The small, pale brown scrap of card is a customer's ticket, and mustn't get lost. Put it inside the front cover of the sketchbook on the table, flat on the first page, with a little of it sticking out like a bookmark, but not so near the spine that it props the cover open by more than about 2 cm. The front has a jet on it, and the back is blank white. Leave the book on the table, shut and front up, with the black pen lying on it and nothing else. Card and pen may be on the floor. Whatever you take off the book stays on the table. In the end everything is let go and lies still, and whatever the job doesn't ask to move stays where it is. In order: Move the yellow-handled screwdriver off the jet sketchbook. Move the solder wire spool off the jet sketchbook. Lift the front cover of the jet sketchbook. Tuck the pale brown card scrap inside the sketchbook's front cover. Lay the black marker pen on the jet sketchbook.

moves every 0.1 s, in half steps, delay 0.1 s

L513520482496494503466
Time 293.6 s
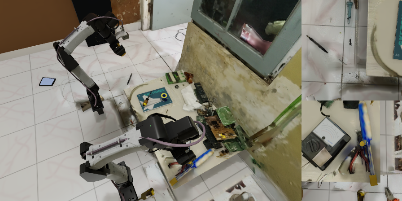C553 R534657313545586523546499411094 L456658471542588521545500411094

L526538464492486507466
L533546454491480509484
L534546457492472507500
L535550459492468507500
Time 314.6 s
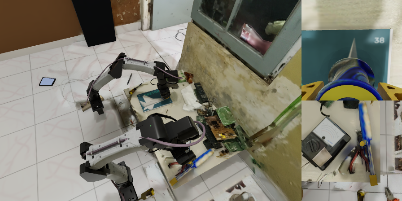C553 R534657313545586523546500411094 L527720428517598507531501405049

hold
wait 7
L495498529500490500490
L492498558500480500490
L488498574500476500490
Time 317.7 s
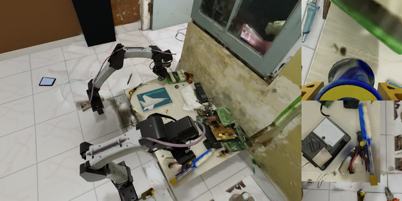C553 R534657313545586523546500411094 L522720472518597514572496431049

L482564500499494515490
L484566501500494513490
L484566501500494513490
L479566501499494515490
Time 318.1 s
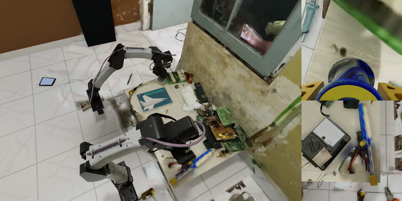C553 R534657313545586523546500411094 L523721472519597514572496431049

L479562498499494515490
L480562499499494515490
L480560499499494515490
L482558500500494513490
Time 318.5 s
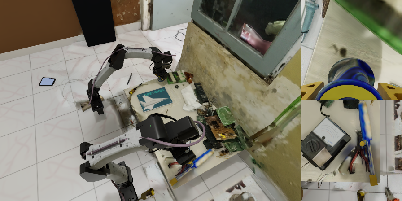C553 R534657313545586523546500411094 L522722472518597514572497431049

L482552500500496513490
L488532501500498509490
L496510500
hold
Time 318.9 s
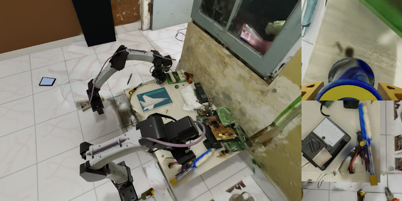C553 R534657313545586523546500411094 L520729473512598514574501432049

hold
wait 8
R495516524498496504500 L500496500501500498528
R487532549496490509500 L500496500500500500528
R484548565494488513500 L502494501501500498517
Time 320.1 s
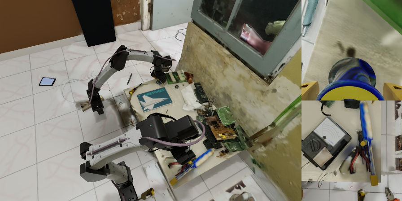C553 R533658315544587524548500412094 L519730473511598514574502433067

R491538547494494508500 L506488501
R492540545493496510500 L506472501
R491542551491496509500 L506454501
R488552565490494511500 L508436502
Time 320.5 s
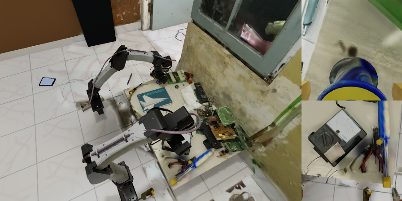C553 R530664325537590525555501417094 L519730472509599514574503433076

R493542546491498509500 L516440503502500492500
R492542545491498509500 L515444501500496491512
R491542551492496507500 L508446497499492493512
R486552565490492511500 L506444496496490494506
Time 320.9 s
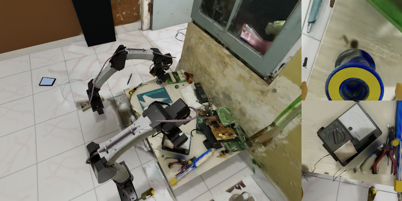C553 R528671334530592524560501420094 L518725472509599514574503433085

R491542547493496510500 L510452498497492492500
R491542547493496510500 L506462492495486491500
R490542553492494507500 L497474483489478495500
R485552568490490511500 L492476476487472496500
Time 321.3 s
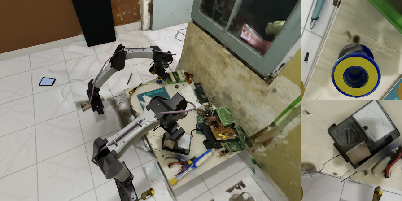C553 R525678345523595522566502425094 L517721472507599513579503438087

R490542548491494509500 L497474479487476494500
R492538549494494508500 L497472479488476492500
R492534558496492505500 L493472474486472493500
R487540573494490508500 L486474469482470496500
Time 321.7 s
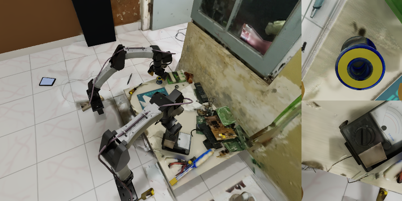C553 R523686353515597518570502429094 L516719470506599511586500449087

R492528558497492505500 L487480472484476497500
R494522562500494504500 L485486471483474498500
R493520570502492505500 L484490470483472498500
R488530583500488509500 L481488466482470500500
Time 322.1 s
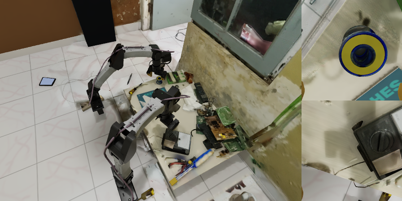C553 R521693361510599514573502432094 L514718468505600506591498459087

R489526564499492506500 L485486471485476499500
R488524565501492507500 L487486472483474498500
R487524573501490507500 L484490468483472498500
R483532585500488509500 L481490466480468499500
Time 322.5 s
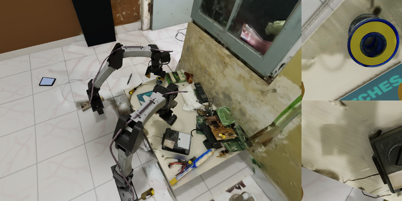C553 R519699372504599511578504437094 L511719465503600501596498473087

R484528561500490509500 L487490472483476498500
R484532557499492511500 L489490472483474498500
R486534560499490511500 L486494469481468498500
R483538563499490511500 L486494469481468498500
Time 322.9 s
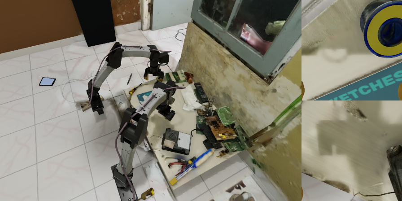C553 R517706381499600510581506441094 L507719461501600495599498486087

R476554559497488512500 L487496467479464497500
R479554557497488510500 L487498467479462497500
R484544548500490509500 L488498470479466498500
R485540544501490507500 L491496473480468499500
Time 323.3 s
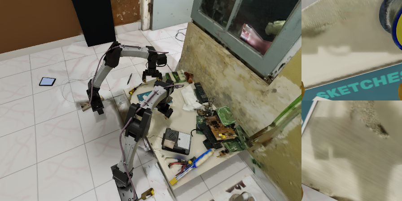C553 R515715388494600506583508444094 L505721458501599489600499500087

R488532543502490505500 L493496477481470498500
R489528541503490504500 L494496479484472497500
R489526537503490504500 L494494484486476497500
R491522533503492504500 L495492487487478496500
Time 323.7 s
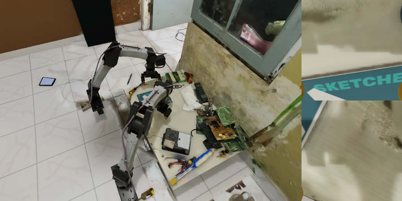C553 R513721392491600503584510446094 L503722455502599484599500513087

R492514530505492504500 L499492488488484497500
R493508523505494503500 L495492487488482497500
R493502519504494502500 L494494484486480497500
R494500517504494502500 L493496483486476497500
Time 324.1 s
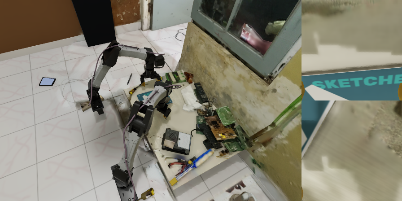C553 R513723394489599503584511447094 L502723454503598481598501521087

R494500517504494500500 L493496483484476497500
R493502514504494502500 L493496483486478497500
R495502511 L497492488487484498500
R498502508 L502490492490488497500
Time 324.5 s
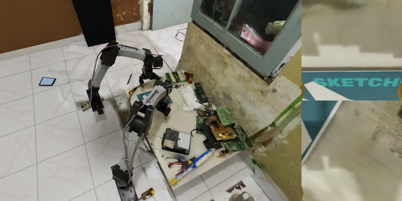C553 R512723395489599504585512449094 L500724452505597477595503531087

L503488495491492496500
L503488495493494497500
L503490495493496497500
L503490495494496495500
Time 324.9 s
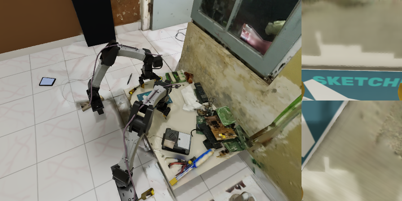C553 R512723395488599505586512450094 L500724451505597476594503533087

L502490496495498496500
L502492496
hold
hold
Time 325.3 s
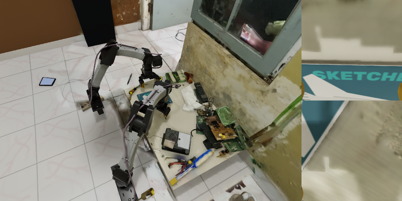C553 R512723396488599505586512450094 L500723451508596474594502534087

hold
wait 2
L501520503
L502536505
L498538504
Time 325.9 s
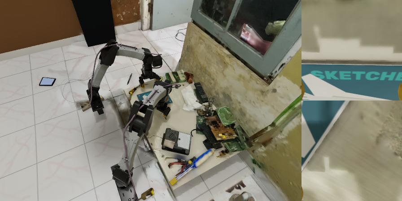C553 R512723396488599505586512450094 L501723451509596474594500534087

L494540504
L494544504497502505500
L494546504499502506500
L492546503498502508500
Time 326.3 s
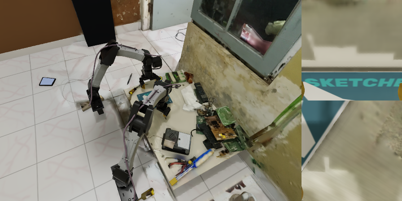C553 R512723396488599505586512450094 L502726452511596475594498535087

L491548500497502510500
L491552500497502510500
L491550500497502510500
L489552499497502510500
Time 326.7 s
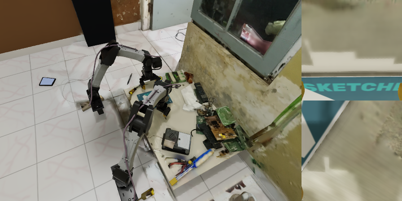C553 R512723396488599505586512450094 L502728452511596475594498535087

L491552500497502510500
L489548499497502510500
L487544498497502510500
L489540499497502510500
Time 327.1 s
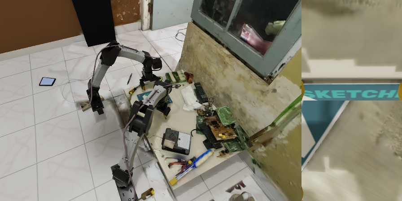C553 R512723396488599505586512450094 L502730452511596475594498535087

L491536500498502508500
L491536500498502508500
L491536500498502508500
L489532499498502508500
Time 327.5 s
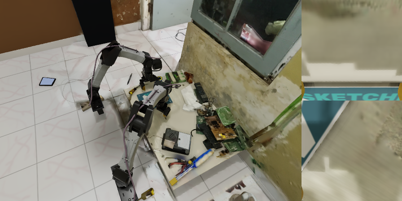C553 R512723396488599505586512450094 L502731452510596475594499535087

L493518501
L499506502
L499506502
L499506502
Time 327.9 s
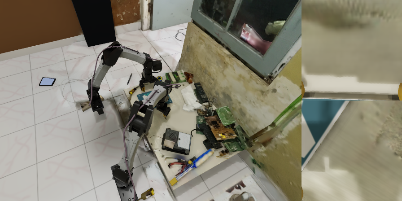C553 R512723396488599505586512450094 L501734452508596474594502534087

L499506502
L499506502
L499504502
L499504502
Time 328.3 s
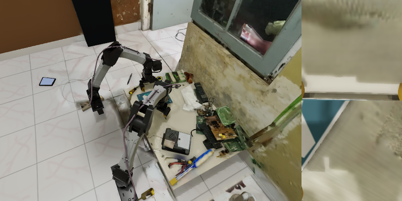C553 R512723396488599505586512450094 L501734452508596474594501534087

L499506502
L500504500
L500504500
L499504502
L502502496
L502498492
L505498485
L507498477
L511498468
L515500456
L518500444
L516500439
L510498452
